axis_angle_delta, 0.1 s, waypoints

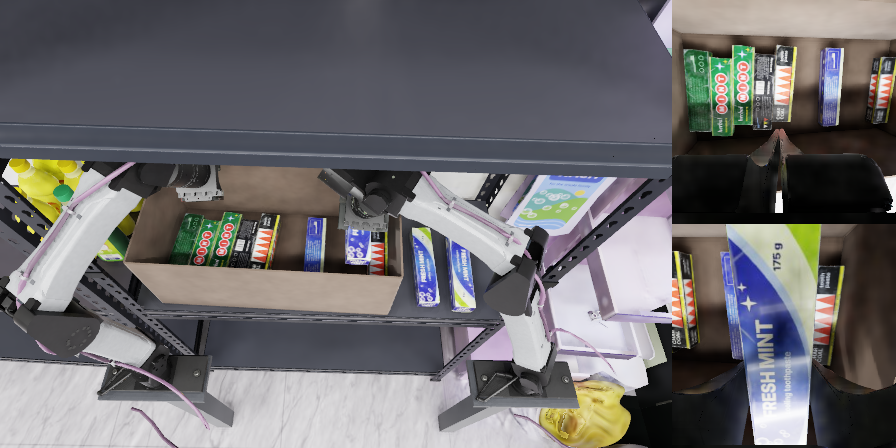R 268 -30 206, 50 8 -86, -1 -99 -10, 47. L 273 242 300, 58 -15 -80, -4 -99 16, 0. Camera -199 16 948, 53 0 -85, 1 -100 1

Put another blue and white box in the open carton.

right position: 0.4 2.0 -10.5; rotation: -0.82 0.28 -0.51 5.2; gripper: 2.0
left position: 0.0 0.0 0.0; rotation: 0.06 -0.42 -0.91 0.2; gripper: 0.0
